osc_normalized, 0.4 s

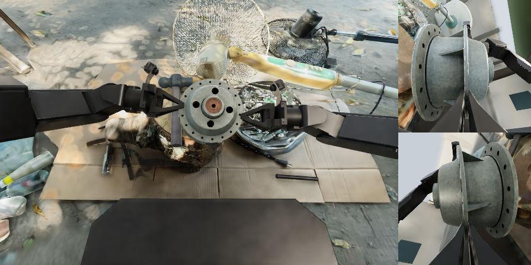R 493 -99 365, 6 100 -4, 35 -6 -93, 5. L 517 76 385, -7 -99 -10, -40 -6 91, 4. Base. Camera 219 23 759, 50 0 -87, 0 -100 0

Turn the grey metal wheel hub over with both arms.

[0.085, 0.025, -0.155, -0.045, 0.444, 0.033, 1.00, 0.091, 0.027, -0.166, 0.053, 0.478, 0.026, 1.00, 0.000, 0.000, 0.000]
